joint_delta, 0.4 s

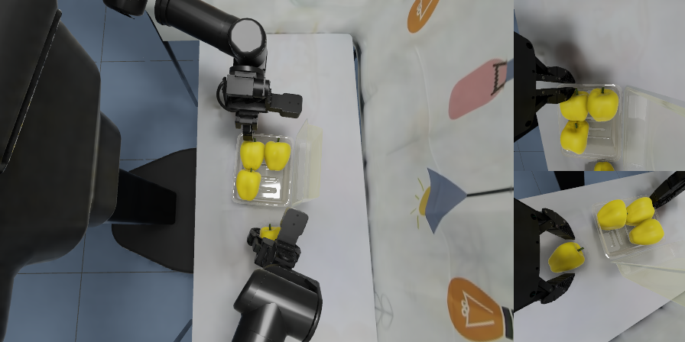R joints -43 -46 81 -109 -46 59 6, 293 -126 47, 2 26 -96, 92 -38 -8, 84. L joints 1 34 -22 -104 101 69 66, 231 172 49, -1 -12 -99, -10 -99 12, 9. Camera 256 -98 889, 0 19 -98, 100 -1 -1

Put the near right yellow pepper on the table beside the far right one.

R488483473444457549477502 L500500500500500500500491
